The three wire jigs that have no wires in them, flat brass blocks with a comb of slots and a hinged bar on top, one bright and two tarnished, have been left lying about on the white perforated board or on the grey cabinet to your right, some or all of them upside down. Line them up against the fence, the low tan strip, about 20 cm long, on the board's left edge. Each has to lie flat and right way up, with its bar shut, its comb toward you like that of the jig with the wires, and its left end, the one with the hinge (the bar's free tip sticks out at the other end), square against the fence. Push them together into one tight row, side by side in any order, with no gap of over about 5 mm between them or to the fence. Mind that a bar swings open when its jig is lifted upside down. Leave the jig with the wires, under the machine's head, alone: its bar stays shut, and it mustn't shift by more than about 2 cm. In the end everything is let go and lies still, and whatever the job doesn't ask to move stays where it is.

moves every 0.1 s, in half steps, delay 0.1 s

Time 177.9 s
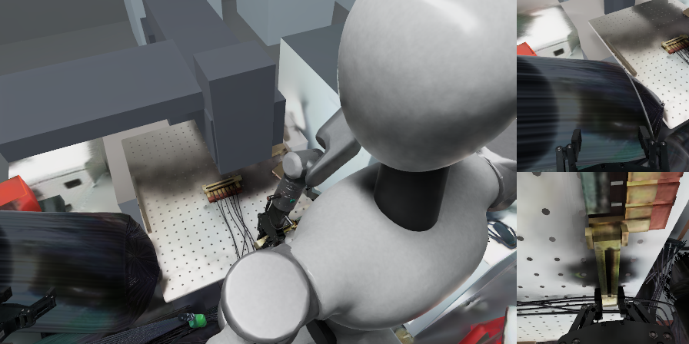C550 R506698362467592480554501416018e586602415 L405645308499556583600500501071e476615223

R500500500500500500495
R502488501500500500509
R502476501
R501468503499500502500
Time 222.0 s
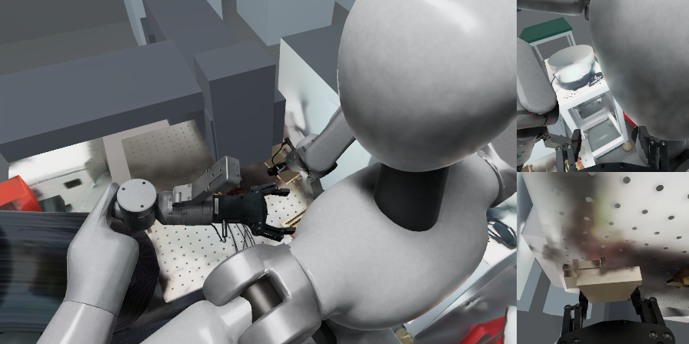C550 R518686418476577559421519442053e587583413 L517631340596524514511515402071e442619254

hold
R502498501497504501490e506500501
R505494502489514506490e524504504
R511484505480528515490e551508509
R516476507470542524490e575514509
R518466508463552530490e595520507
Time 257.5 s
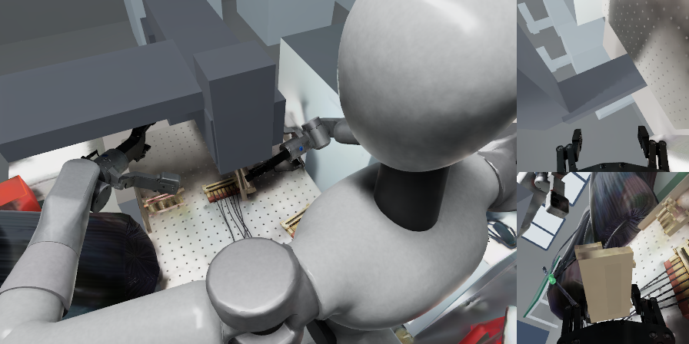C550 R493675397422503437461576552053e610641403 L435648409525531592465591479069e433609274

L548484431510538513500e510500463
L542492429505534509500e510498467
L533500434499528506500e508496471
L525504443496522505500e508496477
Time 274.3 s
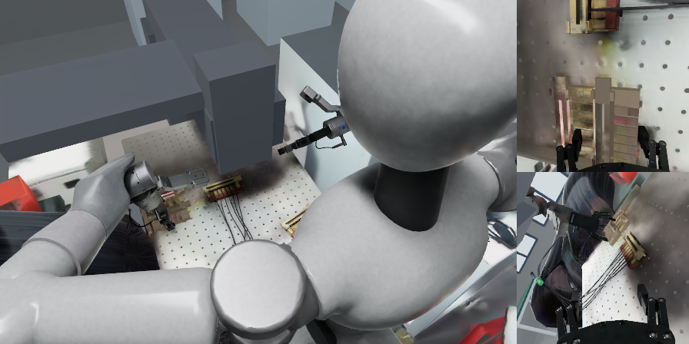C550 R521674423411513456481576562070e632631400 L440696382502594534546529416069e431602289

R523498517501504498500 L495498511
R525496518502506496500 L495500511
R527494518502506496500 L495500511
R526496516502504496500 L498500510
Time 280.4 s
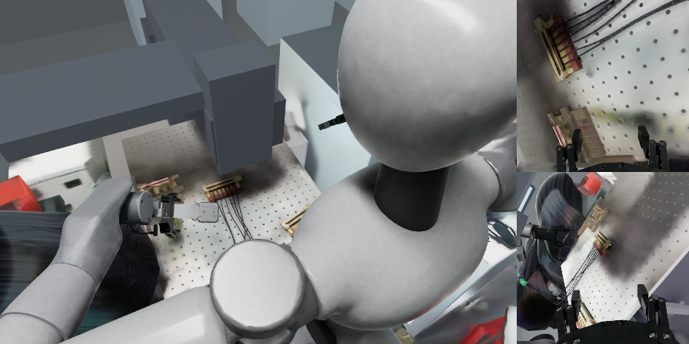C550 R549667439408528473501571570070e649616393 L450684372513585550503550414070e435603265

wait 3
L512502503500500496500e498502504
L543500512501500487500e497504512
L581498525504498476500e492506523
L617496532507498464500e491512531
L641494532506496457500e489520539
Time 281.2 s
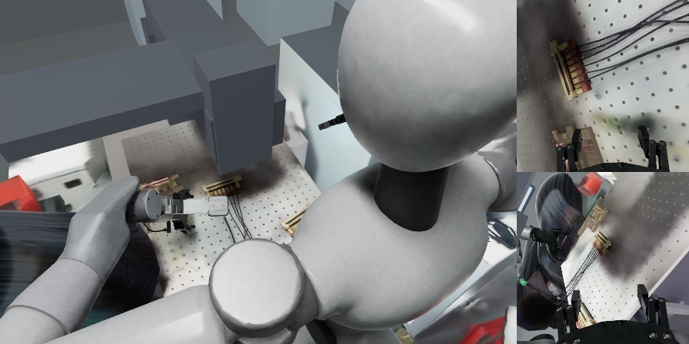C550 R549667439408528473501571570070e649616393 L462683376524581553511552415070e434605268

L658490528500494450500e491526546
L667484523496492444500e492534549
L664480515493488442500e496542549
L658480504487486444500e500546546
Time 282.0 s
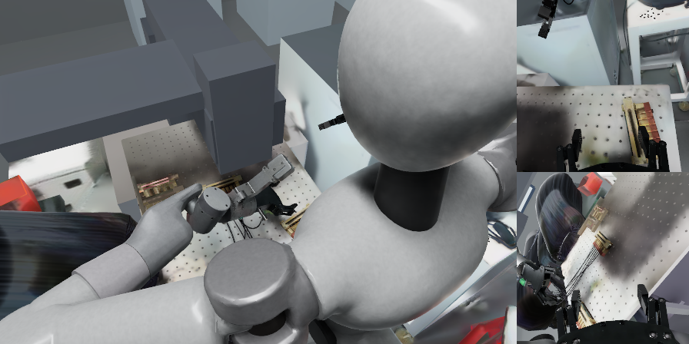C550 R549667439408528473501571570070e649616393 L522674382565552556558515420070e433619285

L566488485484494476500e510532517
L539492491490496487500e506520511
L518498495496500494500e502508505
L505500498
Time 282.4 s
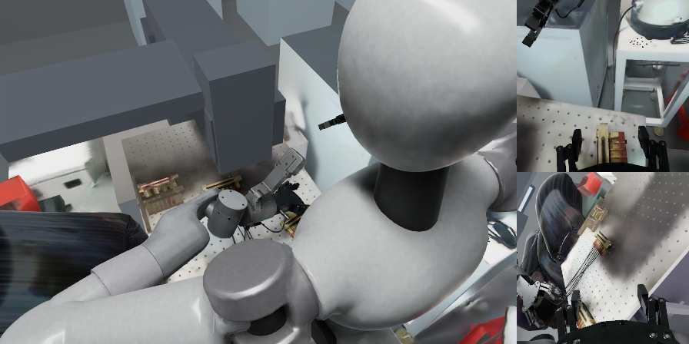C550 R549667439408528473501571570070e649616393 L534672379569547554562499422070e435625288

L501502498
hold
hold
L503504503497498503500e500500511
L506514511489496506500e501498533
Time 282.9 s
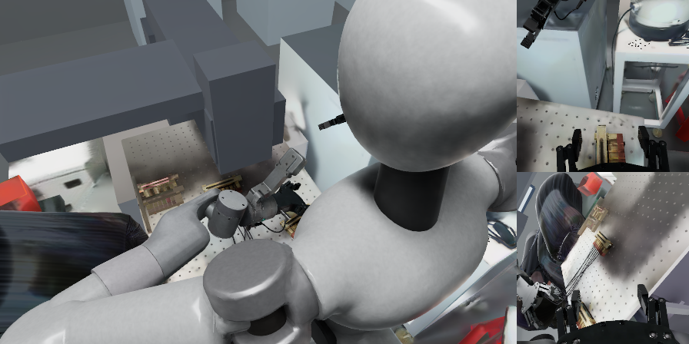C550 R549667439408528473501571570070e649616393 L534672379570547554562498422070e435625289

L515524515481496513500e500494564
L513536515472498523500e505484588
L512544503469502530500e510472603
L501548494472506540500e516458608
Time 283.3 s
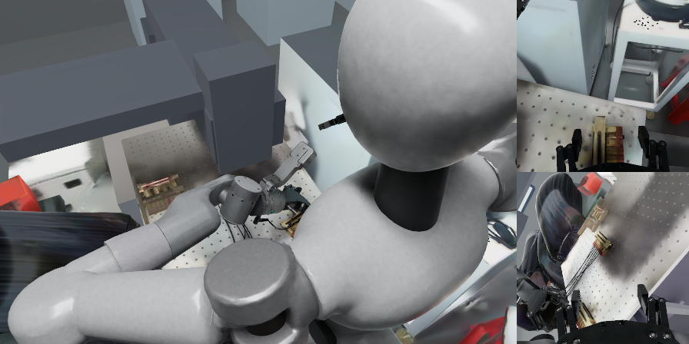C550 R549667439408528473501571570070e649616393 L536679381561564546565492425070e436623302

L487546479473510547500e522450604
L476536476479512548500e526448590
L472524479484514541500e525454568
L480512487491510526500e516470542
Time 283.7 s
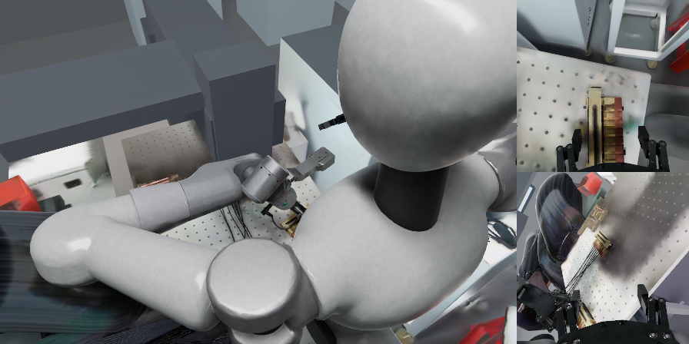C550 R549667439408528473501571570070e649616393 L533688376539588528562497422070e439614320

L492502499498504510500e508486517
hold
hold
hold
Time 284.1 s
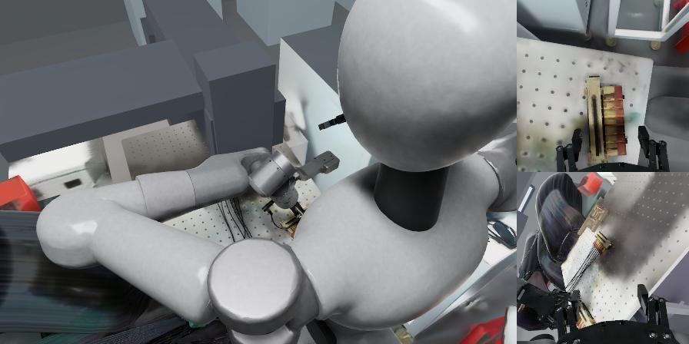C550 R549667439408528473501571570070e649616393 L531689375533591524560500420070e441611325

hold
L497508501
L498516499
L501518498
L501514498e504486511
L501512498e504480511
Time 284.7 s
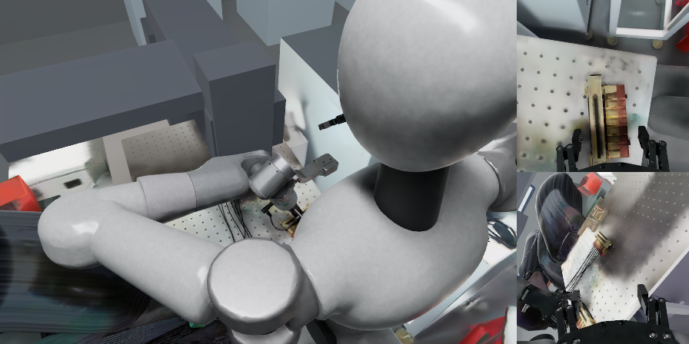C550 R549667439408528473501571570070e649616393 L531692375533591524560500420070e441612325

L497510501
L500510500
L500510500
L501512498
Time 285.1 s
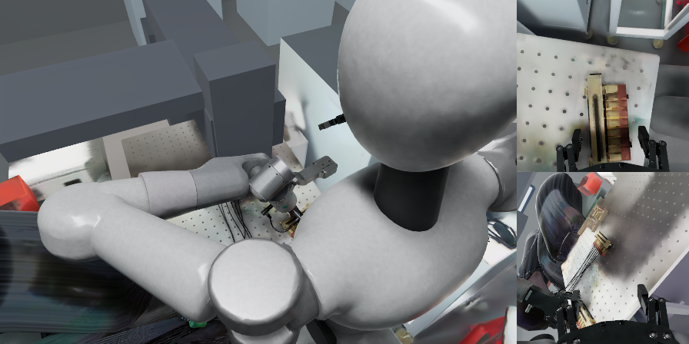C550 R549667439408528473501571570070e649616393 L530694375532591525560500420070e442610326

L501510498500498500500
L503506499e504492506
L503506497e503490508
L499508502
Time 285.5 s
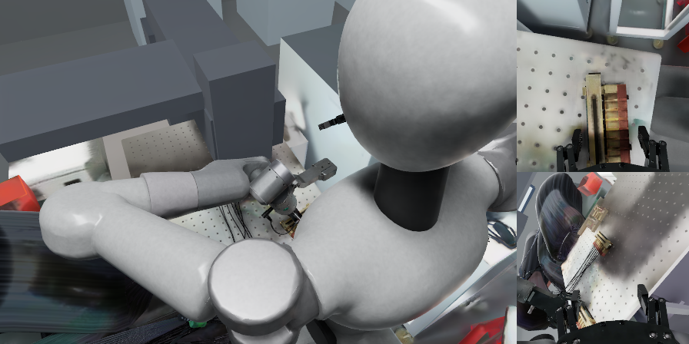C550 R549667439408528473501571570070e649616393 L530696375532591525561500421070e442610327

L499510502
L501510498
L501510498
L501510498
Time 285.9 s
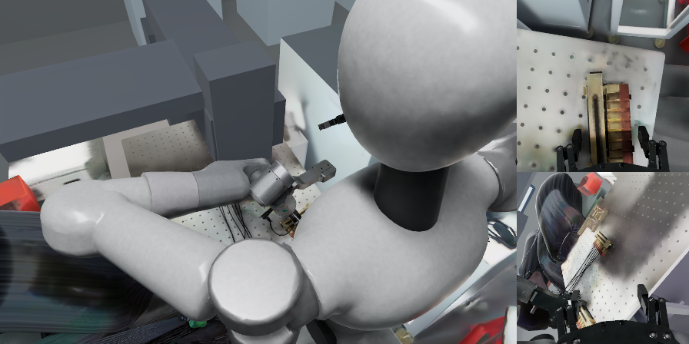C550 R549667439408528473501571570070e649616393 L530697376532591525561501420070e443610327

L503508499
L503504499
hold
hold
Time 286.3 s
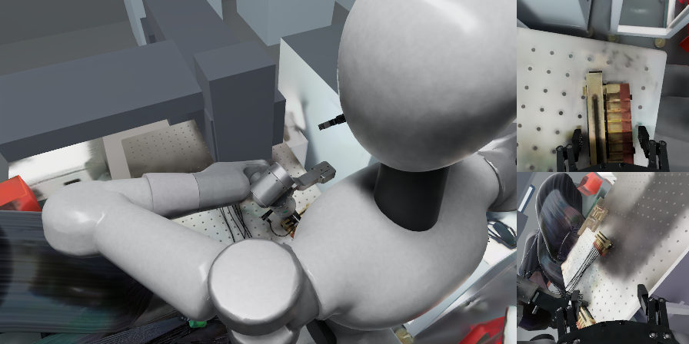C550 R549667439408528473501571570070e649616393 L530699376532591525561500421070e443610327

hold
L501502498500500500460
L501502498500500500460
L501500498500500500460
L501500498500500500460
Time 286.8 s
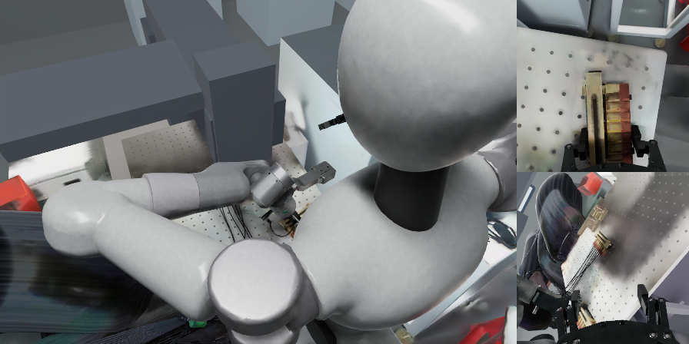C550 R549667439408528473501571570070e649616393 L530699375532591525561500421053e443610327

L501500498500500500460
L500500500500500500460
L500488500
L500476500
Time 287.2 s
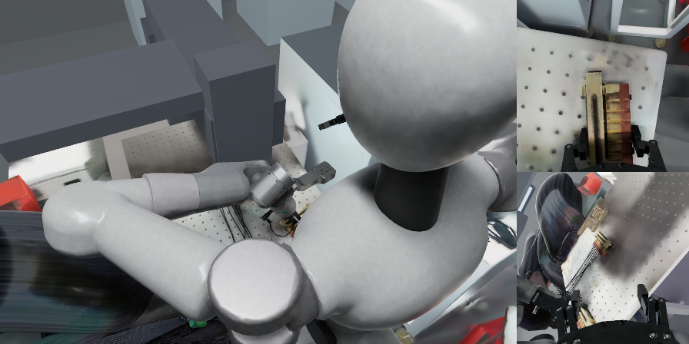C550 R549667439408528473501571570070e649616393 L530699375532592525561500421053e443610327

L498466504
L498466505
L498468505
L498480505
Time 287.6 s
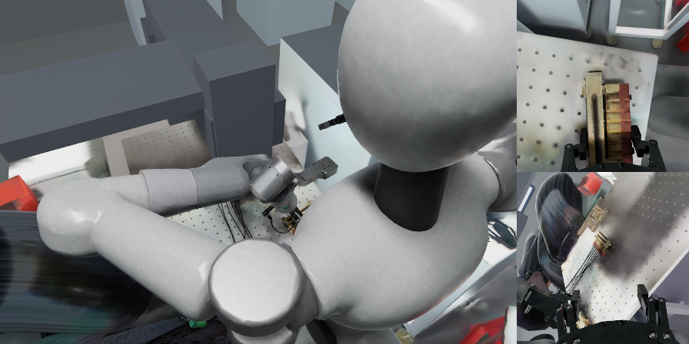C550 R549667439408528473501571570070e649616393 L530693375532592524561500420053e442608327

L498490505
L498496504
L498496504
L498496504
L499496502
hold
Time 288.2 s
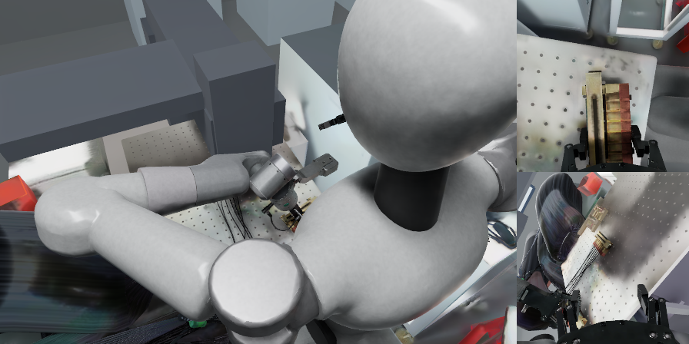C550 R549667439408528473501571570070e649616393 L530691375532591525561500421053e442607327

hold
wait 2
L504498502501498494490e493504490
L514490504503496479490e483514469
L526476505508494462490e471526441
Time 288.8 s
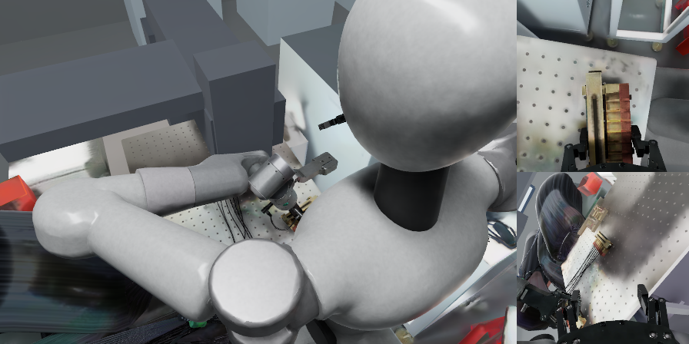C550 R549667439408528473501571570070e649616393 L531690376535590526561499421053e441608324

L528462501513494451490e465534417
L523450493516498448490e465536400
L513444481520502450490e472532389
L503442469523506458490e481524389
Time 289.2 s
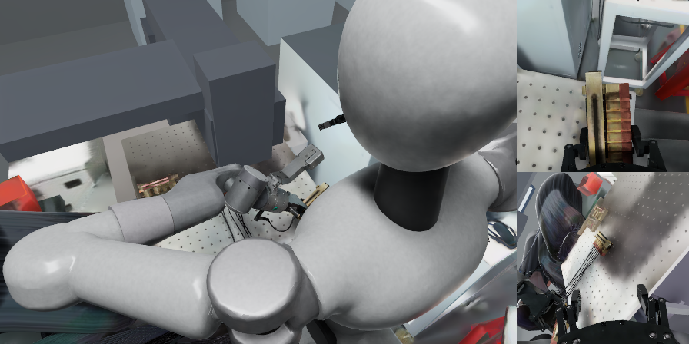C550 R549667439408528473501571570070e649616393 L537681376563569535559487420053e435613308

L494452458521510468490e490514399
L495464456517510477490e495506421
L496480470510506487490e499502452
L499494487502502495490e500502480
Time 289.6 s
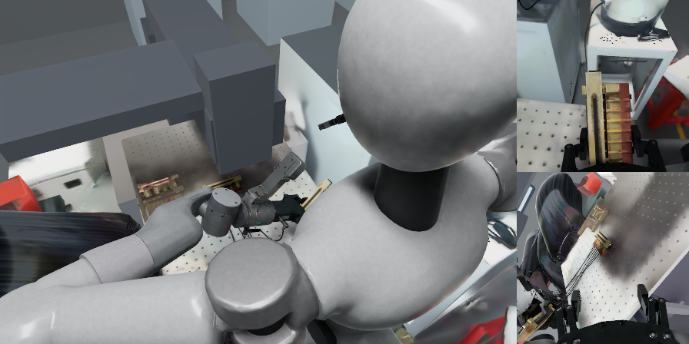C550 R549667439408528473501571570070e649616393 L536672368578548539550487415053e432616290

hold
hold
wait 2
L488500503504502502490e500496496
L453500518514506508490e498482486
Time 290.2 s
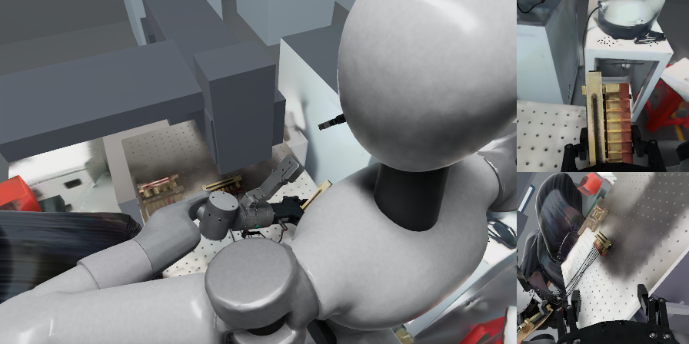C550 R549667439408528473501571570070e649616393 L536671367580547539549487414053e432615287

L403504532525510518490e497466472
L360508530532514527490e497456457
L330514513530518537490e501456448
L317518494525522544490e504460445
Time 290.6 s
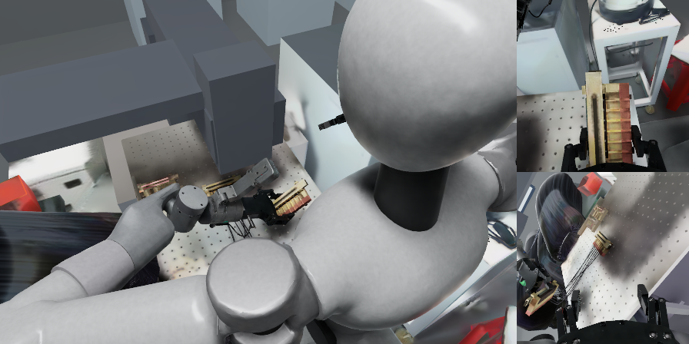C550 R549667439408528473501571570070e649616393 L515672371577551539539510409053e432609281

L324518477516522542490e507468450
L352516470508516536490e508478458
L403510477503508523490e506486472
L459502493503502508490e503494488
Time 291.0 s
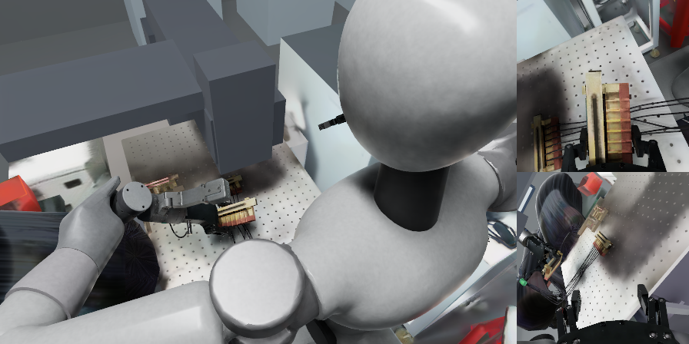C550 R549667439408528473501571570070e649616393 L483676366566567533519528406053e433604272

L489500500
hold
hold
hold
